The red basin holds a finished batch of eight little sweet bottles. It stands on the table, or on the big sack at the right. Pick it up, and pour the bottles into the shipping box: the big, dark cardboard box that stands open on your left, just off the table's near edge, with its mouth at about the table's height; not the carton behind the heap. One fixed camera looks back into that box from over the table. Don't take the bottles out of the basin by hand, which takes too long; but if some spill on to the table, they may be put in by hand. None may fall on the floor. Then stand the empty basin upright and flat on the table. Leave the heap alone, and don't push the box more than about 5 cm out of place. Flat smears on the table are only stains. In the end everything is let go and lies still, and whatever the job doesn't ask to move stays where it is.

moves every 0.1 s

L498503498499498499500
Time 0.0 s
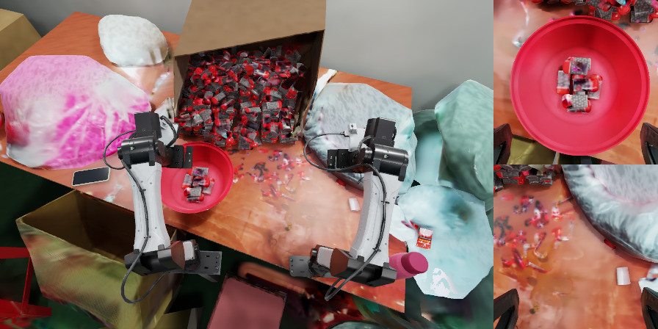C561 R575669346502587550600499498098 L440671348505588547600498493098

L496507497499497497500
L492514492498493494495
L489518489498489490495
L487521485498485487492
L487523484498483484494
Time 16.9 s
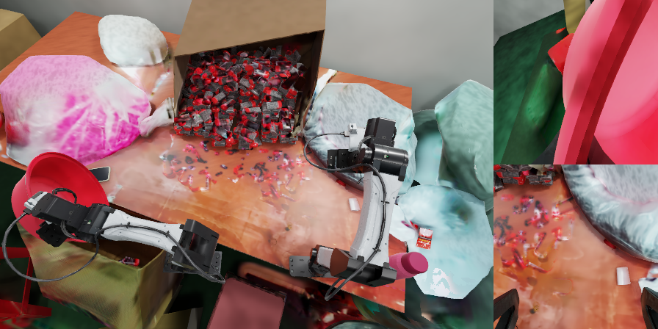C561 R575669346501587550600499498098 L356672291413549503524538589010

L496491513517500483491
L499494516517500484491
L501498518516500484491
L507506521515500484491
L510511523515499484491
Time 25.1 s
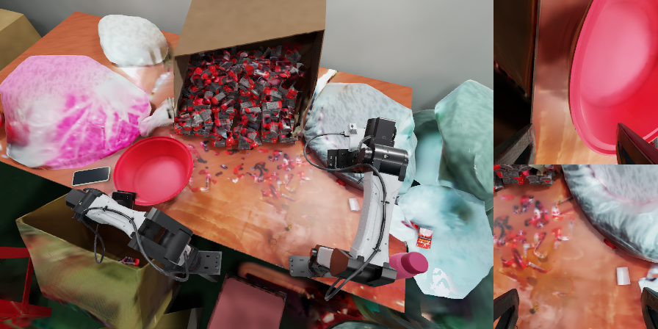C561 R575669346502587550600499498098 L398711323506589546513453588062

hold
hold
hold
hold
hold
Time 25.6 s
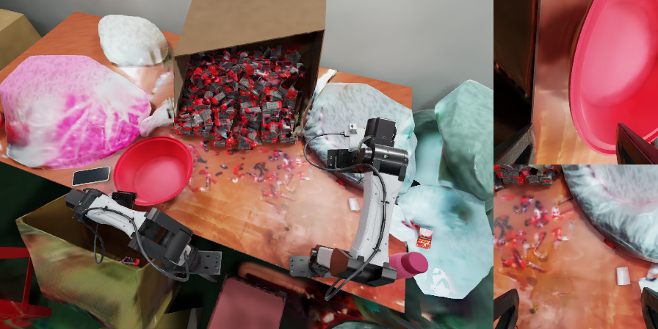C561 R575669346501587550600499498098 L398711322506589546513453588062

hold
hold
hold
hold
hold
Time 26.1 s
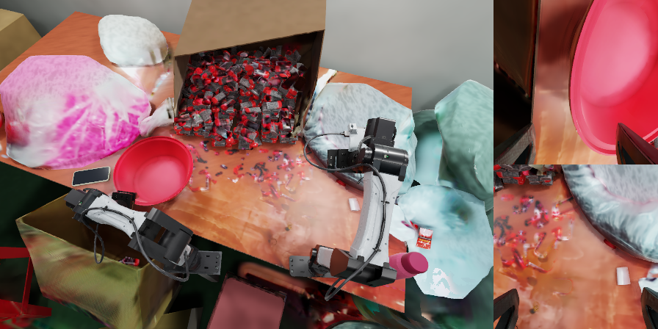C561 R575669346501587550600499498098 L398711322506589546513453588062

hold
hold
hold
hold
hold
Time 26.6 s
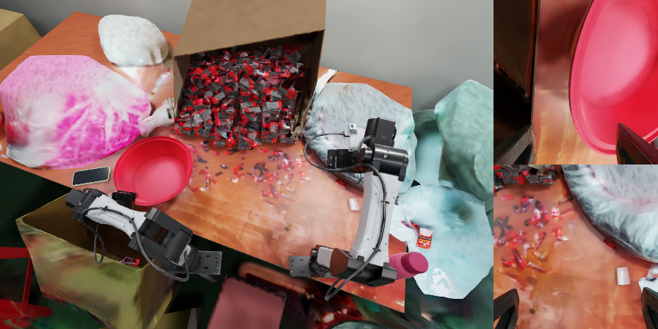C561 R575669346501587550600499498098 L398711322506589546513453588062

done
